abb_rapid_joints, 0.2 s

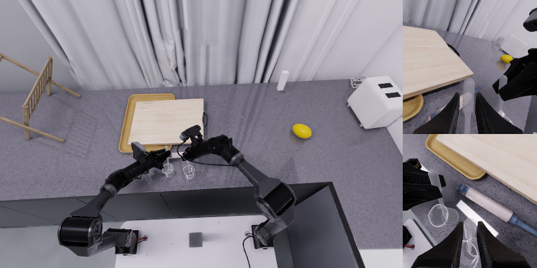R joints 36 94 -80 25 49 -11, 307 18 117, 21 58 -78, 61 -71 -36, 18. L joints -5 80 -33 66 -52 -70, 322 107 115, 60 -77 -22, -65 -62 43, 19. Camera -100 -40 950, 52 -1 -86, -4 -100 -1
T_ROB_R: MoveAbsJ [35.8,94.1,-79.6,25.3,48.7,-10.7], vmax, fine, tool0;
T_ROB_R: g_MoveTo 17.7;
T_ROB_L: MoveAbsJ [-5.5,80.1,-32.7,66.3,-51.6,-69.5], vmax, fine, tool0;
T_ROB_L: g_MoveTo 19.4;

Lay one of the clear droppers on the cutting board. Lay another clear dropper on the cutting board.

T_ROB_R: MoveAbsJ [35.7,93.8,-79.5,25.6,48.7,-11.5], vmax, fine, tool0;
T_ROB_R: g_MoveTo 9.5;
T_ROB_L: MoveAbsJ [-5.4,79.9,-32.8,66.6,-51.5,-69.9], vmax, fine, tool0;
T_ROB_L: g_MoveTo 10.8;
